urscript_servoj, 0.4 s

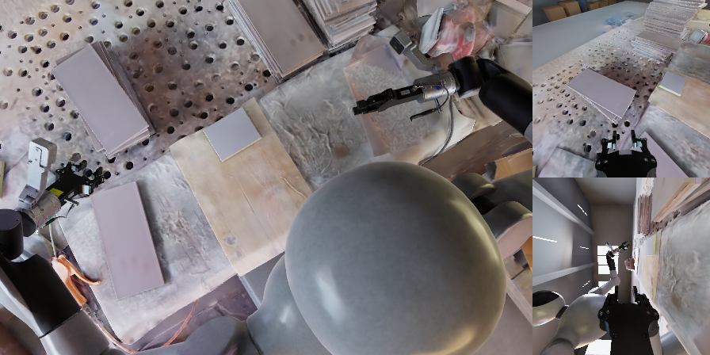R joints -36 69 8 -92 99 56 66, 288 -257 205, 25 97 0, 1 0 -100, 34. L joints -24 55 10 -80 -8 32 -74, 486 358 155, 41 -53 -74, -79 -61 0, 34. Camera 134 84 1100, 13 -8 -99, -50 -87 0
servoj([-0.6338, 1.2123, 0.1324, -1.5981, 1.7206, 0.9844, 1.1472]) # right
rq_move(130) # right
servoj([-0.4228, 0.9517, 0.1669, -1.3930, -0.1402, 0.5526, -1.2878]) # left
rq_move(129) # left

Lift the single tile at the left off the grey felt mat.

rq_move(131) # right
servoj([-0.3749, 0.8652, 0.2004, -1.2676, -0.1082, 0.4047, -1.2048]) # left
